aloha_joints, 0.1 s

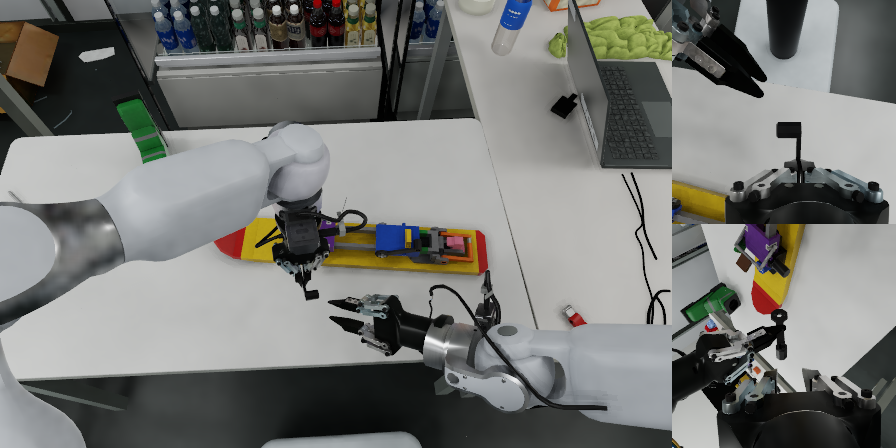R joints 42 35 -105 130 -155 5 -10, 386 33 181, 38 83 -42, -67 -7 -74, 28. L joints -47 -71 96 -81 -23 -30 73, 454 89 126, -20 3 -98, -18 98 7, 4. Camera 168 37 896, 47 -1 -88, -3 -100 0
[-0.819, -1.231, 1.675, -1.407, -0.409, -0.528, 1.279, 0.04, 0.727, 0.616, -1.826, 2.263, -2.710, 0.094, -0.177, 0.31]

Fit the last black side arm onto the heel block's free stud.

[-0.824, -1.227, 1.680, -1.423, -0.426, -0.516, 1.290, 0.00, 0.730, 0.615, -1.828, 2.263, -2.708, 0.094, -0.178, 0.32]
